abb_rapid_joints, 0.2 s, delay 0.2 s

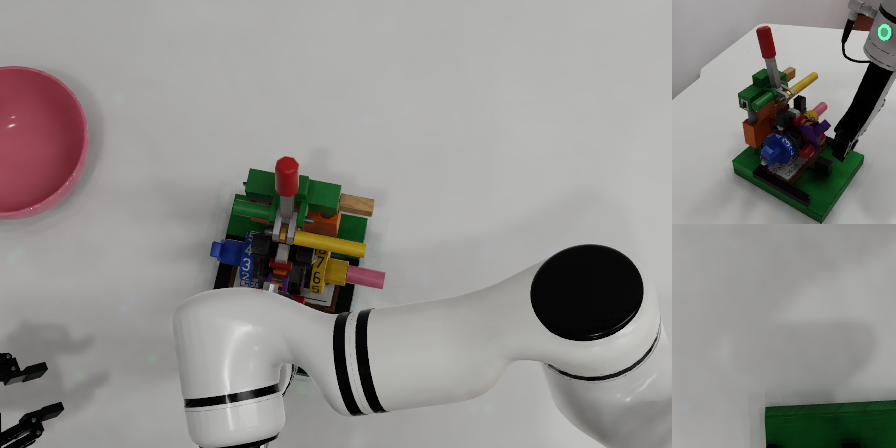R joints 86 123 31 63 -124 77 -69, 297 43 73, 25 -6 -97, 29 96 2, 23. L joints 0 -65 -55 -76 -143 57 -65, 259 230 160, 29 -76 -58, -94 -35 -1, 30. Camera 102 9 1035, 30 -3 -95, -9 -100 0
T_ROB_R: MoveAbsJ [85.9,123.1,30.9,63.2,-124.4,76.7,-69.0], vmax, fine, tool0;
T_ROB_R: g_MoveTo 23.3;
T_ROB_L: MoveAbsJ [-0.3,-65.0,-54.7,-76.3,-143.3,57.2,-65.3], vmax, fine, tool0;
T_ROB_L: g_MoveTo 29.8;

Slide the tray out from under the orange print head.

T_ROB_R: MoveAbsJ [90.1,126.3,27.4,51.7,-119.0,70.2,-73.6], vmax, fine, tool0;
T_ROB_R: g_MoveTo 23.6;
T_ROB_L: g_MoveTo 29.9;
